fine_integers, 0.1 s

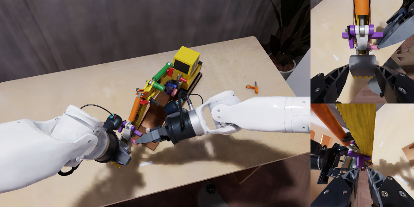R 363 36 172, 5 94 -35, 34 -34 -88, 18. L 354 112 165, 20 -23 -95, -71 -71 2, 56. Camera 84 62 819, 52 -12 -84, -23 -97 0
36335,3578,17156,-19111,-3034,-2786,1846,35439,11232,16511,27513,-11311,4202,5578

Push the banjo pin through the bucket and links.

36472,470,17869,-19355,-3043,-2888,1767,35438,11232,16510,27526,-11307,4222,1500
